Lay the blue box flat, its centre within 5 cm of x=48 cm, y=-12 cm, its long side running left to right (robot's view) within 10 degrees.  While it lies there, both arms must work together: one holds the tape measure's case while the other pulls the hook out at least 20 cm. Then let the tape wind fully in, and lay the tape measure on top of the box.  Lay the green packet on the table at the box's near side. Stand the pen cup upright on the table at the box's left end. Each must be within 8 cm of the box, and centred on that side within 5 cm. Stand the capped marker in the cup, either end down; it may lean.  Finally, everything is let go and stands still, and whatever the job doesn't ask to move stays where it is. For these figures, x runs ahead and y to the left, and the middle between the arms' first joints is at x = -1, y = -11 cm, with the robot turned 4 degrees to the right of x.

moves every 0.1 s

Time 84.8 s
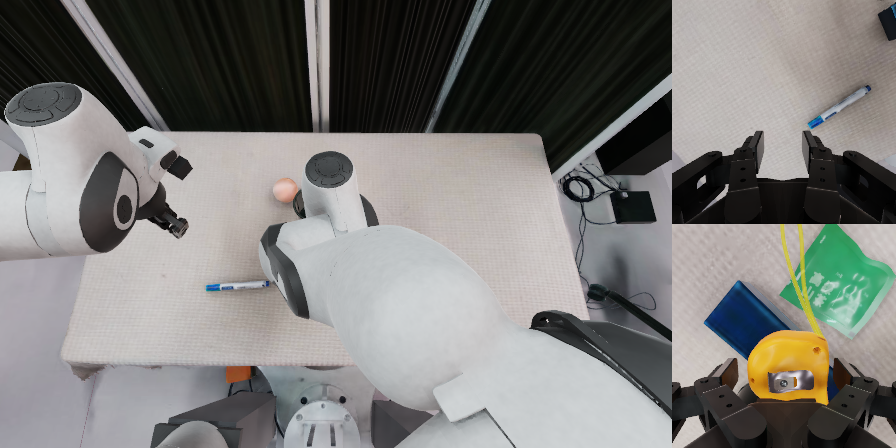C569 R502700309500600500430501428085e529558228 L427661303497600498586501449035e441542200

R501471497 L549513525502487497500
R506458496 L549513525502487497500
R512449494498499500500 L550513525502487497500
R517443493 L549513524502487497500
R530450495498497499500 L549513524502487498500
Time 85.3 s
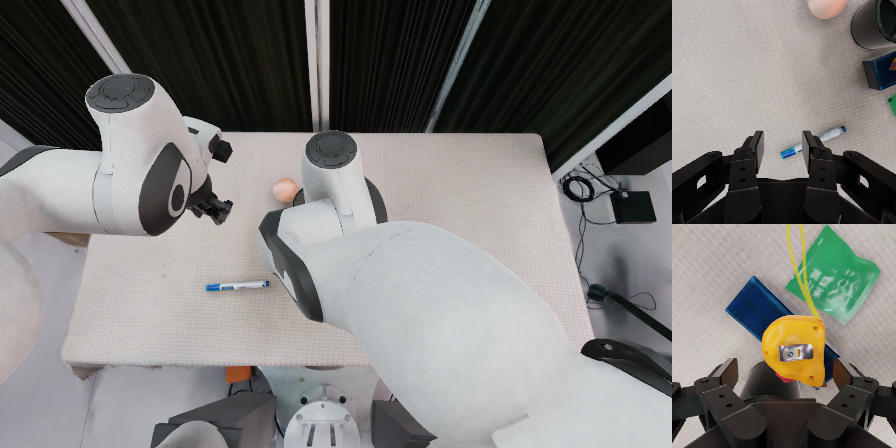C569 R502687312499600501430500429085e535554224 L445665312498600498594501466035e441543210

R541460496498497499500 L548513524502488498500
R550471496498496499500 L547513524502488498500
R543483493498496499500 L534510519502492499500
R545486490498494499500 L534510519502492499500
R547486488498494499500 L535510519502491500500
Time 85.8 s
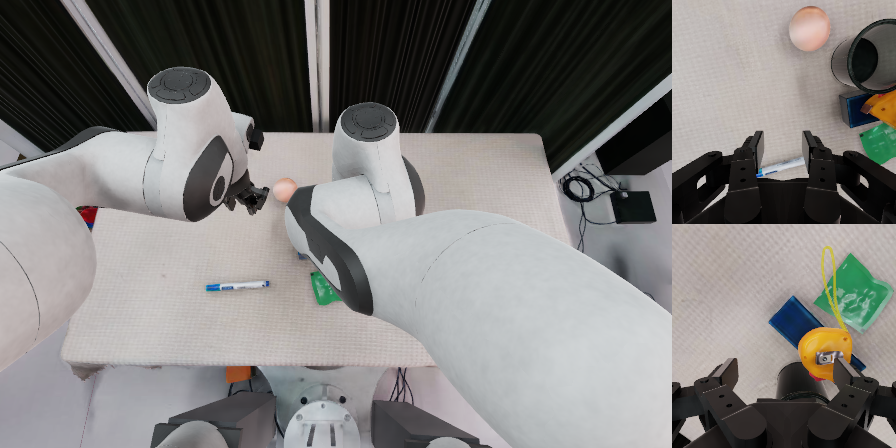C569 R514678316500600502431501428085e542550221 L458669318499600498598500479035e441545220

R552483487498493500500 L540511521502489500500
R543484486498494500500 L535509517502492499500
R545482484498494501500 L537510518502492499500
R545481481498493501500 L537510519502492499500
R550480480497493501500 L540510521502490499500
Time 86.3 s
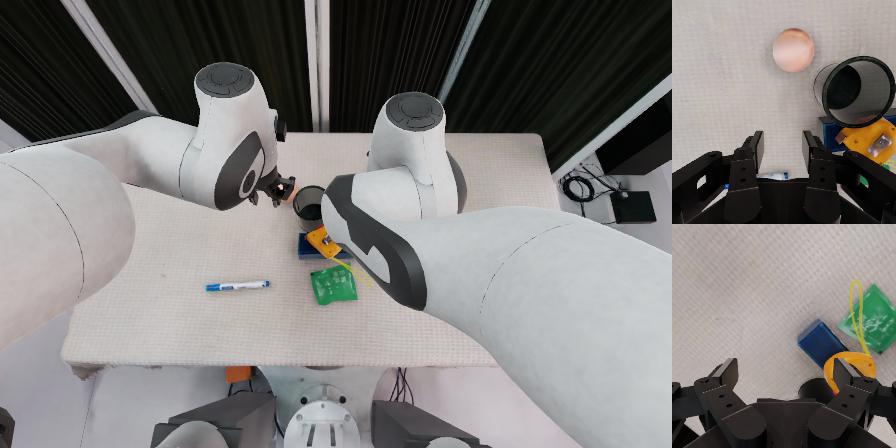C569 R529674317501600502434502425085e549548218 L470673323499600498600501492035e441548228

R541484479497494501500 L534508517502493499500
R542483477498494501500 L529507515502494499500
R543483475498493501500 L524505512501495499500
R547482472498492500500 L522504511502495499500
R538485474498493501500 L518502509502497499500
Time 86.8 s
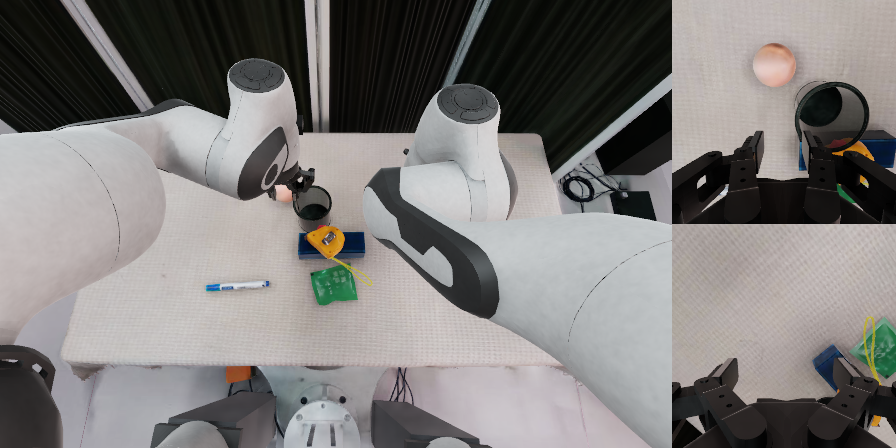C569 R544669316502600502437502423085e557545214 L478676328499600498600501501035e442551234

R538484471498494502500 L514501506
R539484468498493502500 L510499504
R544483465498493501500 L507499502
R535486468498494501500 L506498502
R534485466499494502500 L506498501
